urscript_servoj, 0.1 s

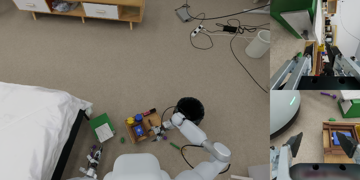R joints -15 39 -41 78 22 16 -68, 360 -115 230, -27 71 -65, 93 37 2, 76. L joints 57 -34 51 -77 -153 -21 64, 319 286 149, 94 -30 -18, 15 -13 98, 27. Camera 46 -5 1562, 50 0 -87, -3 -100 -1
servoj([-0.2564, 0.6836, -0.7200, 1.3688, 0.3817, 0.2809, -1.1848]) # right
rq_move(63) # right
servoj([0.9992, -0.5928, 0.8856, -1.3459, -2.6712, -0.3717, 1.1133]) # left
rq_move(186) # left

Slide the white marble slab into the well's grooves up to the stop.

rq_move(61) # right
servoj([1.0556, -0.6872, 0.7685, -1.1898, -2.6175, -0.2691, 1.1857]) # left
